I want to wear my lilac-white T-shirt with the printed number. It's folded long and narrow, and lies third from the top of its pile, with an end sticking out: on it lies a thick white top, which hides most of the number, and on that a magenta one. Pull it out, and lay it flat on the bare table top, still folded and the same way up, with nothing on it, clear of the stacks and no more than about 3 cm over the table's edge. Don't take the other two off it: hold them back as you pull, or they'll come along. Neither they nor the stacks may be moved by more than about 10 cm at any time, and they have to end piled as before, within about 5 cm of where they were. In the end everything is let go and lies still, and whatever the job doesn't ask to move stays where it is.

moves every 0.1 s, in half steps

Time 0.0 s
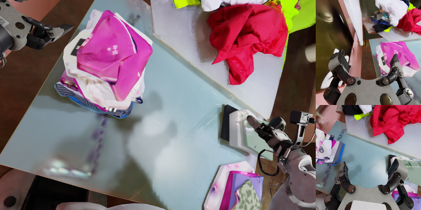C557 R673612269503558581600500497121e681626158 L509608315552526581584500446121e466655220

R478514510495494513494 L528508494496512511500
R458528519488490527494 L556514488492522521500
R450534525484488533490e509476516 L569516487492526526500e436446529
R448532526486488533494e509476516 L569516487492528526500e427434528
R457534521485490531491 L564522487491526528500
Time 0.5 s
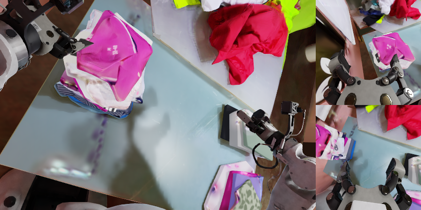C557 R662620274480565574597524505110e682624163 L523612312561542567571509430121e456645227

R452534524486488533493 L564518487492526526500
R446532526487488534490e498506534 L568516485492528526500e465424549
R444532527487488534493e499500531 L567516488492528526500e465414553
R454534525485488531491 L560518488493526527500
R450534525486488533494 L564516487493526527500
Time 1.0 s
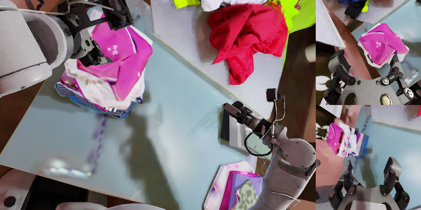C557 R649628280454563562585552510096e681627171 L539618307563561548549517414121e452630240

R445532525485488535490 L569514487492526526500e528444567
R443532525485486535493e490508537 L570512486491528524500e533442564
R444532527485486535490e491502535 L565514488493526527500
R452536526485488531493 L569514487492526526500
R448534526486488533490 L572512485491528524500e543428553
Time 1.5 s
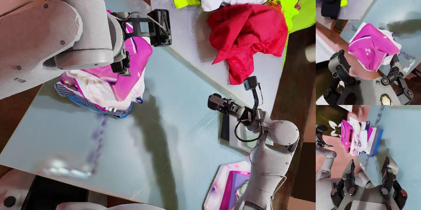C557 R636637286430553548565576510082e677631181 L556622303557577527523517404121e464617255

R443534525485488535493 L565514488492528526500e541414547
R443534525485488535491e478512543 L563514489494526527500
R443534525485486535494e478506543 L565514488494526527500
R450536525485488531491 L566514486492526526500
R448534526484488533493 L563514489492526526500
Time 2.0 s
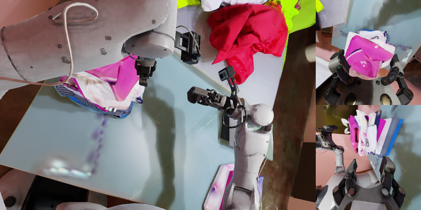C557 R622645291412534534538592505069e670635192 L572627299543590508495511401121e479598265

R445532525484486533490 L562514492493526527500
R443534525484486533493 L564516491494524527500
R441536524489490529492e459504551 L558516492494524527500
R442540522491492524495e464500542 L551516492494522525500e598426489
R460534514492494512500 L533510500497514517500
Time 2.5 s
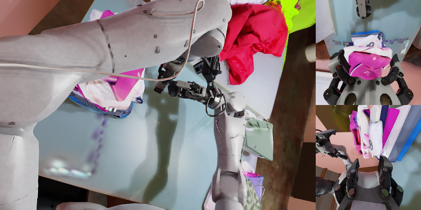C557 R609654296404514522514599498057e660638204 L587631295524597494472501404121e501581266

R466530511496498506500 L515520504501506508500
R469526509 L504530505
R471528504 L504534498499502503500e509486496
R477524502e496496506 L505528496e510476493
R481520502e501492506 L499520503
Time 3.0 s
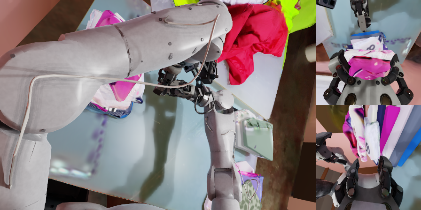C557 R603660298403512522512599497057e656639207 L589637295521597493470500405121e506577265

R487518501 L499514503
R493512503 L502514499
R491508504 L504514498499502503500e512478492
R488510503 L501514497e513472490
R490510502 L498508505
